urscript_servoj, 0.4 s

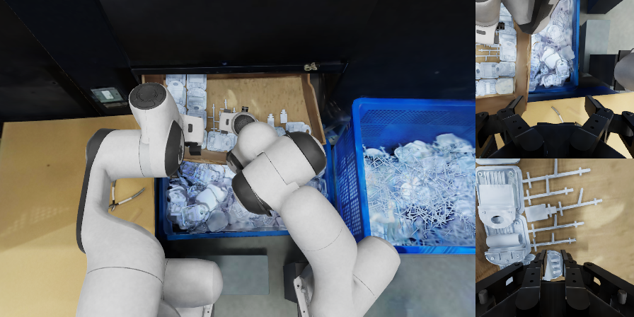R joints 45 51 -20 -116 -3 188 -89, 612 39 399, 47 1 -88, 87 -14 46, 20. L joints 1 -41 0 -153 -1 111 45, 327 220 756, -1 -1 -100, -100 -1 1, 85. Camera 3 51 1622, 35 1 -94, 0 -100 -1
servoj([0.7777, 0.8878, -0.3543, -2.0187, -0.0540, 3.2884, -1.5540]) # right
rq_move(194) # right
servoj([0.0103, -0.7204, -0.0068, -2.6723, -0.0140, 1.9460, 0.7905]) # left
rq_move(0) # left

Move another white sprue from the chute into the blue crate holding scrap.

servoj([0.7962, 0.9366, -0.3728, -1.9831, -0.0507, 3.3085, -1.5337]) # right
rq_move(195) # right
